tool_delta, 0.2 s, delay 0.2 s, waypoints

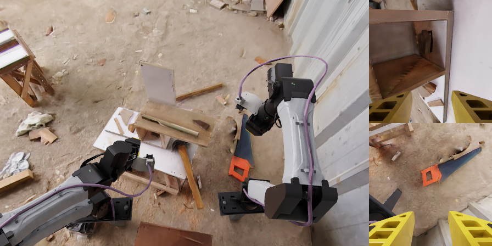R 235 622 386, -8 97 23, 62 -13 77, 35. L -181 764 368, 26 60 76, -19 80 -57, 40. Camera 1132, 0 85 53, 100 0 0

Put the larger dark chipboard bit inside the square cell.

R500500500500500500499 L500505499495501501499
